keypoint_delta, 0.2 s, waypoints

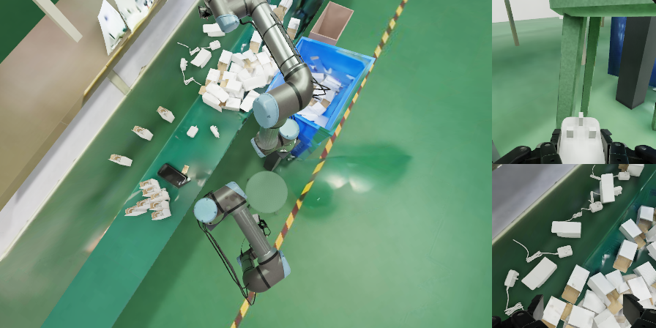R -138 904 917, -4 91 41, 99 -3 15, 88. L 74 1821 -15, -21 47 86, 97 4 22, 47. Camera 1349, 0 98 22, 100 0 0

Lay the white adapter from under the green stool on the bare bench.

R500500500504500501496500499 L475423491441495490520497503
